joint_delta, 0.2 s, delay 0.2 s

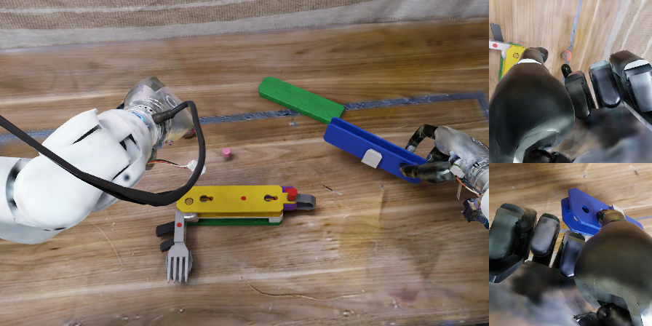R joints -65 -46 7 -130 -15 -43 19, 526 -319 110, 39 46 -80, -79 61 -4, 19, tips -8 -144 243, -8 -172 243, 5 -144 145, 30 -140 147, 46 -147 132. L joints -75 47 143 -139 21 46 -27, 532 105 229, 33 41 -85, 87 -48 10, 30, tips -47 145 234, -45 184 232, -22 150 141, 1 149 140, 15 160 128. Camera 29 42 881, 57 -9 -82, -15 -99 0

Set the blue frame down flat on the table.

R520498441445484450481481i500500500l500500500 L545407425498472591454502t500500500i500500500
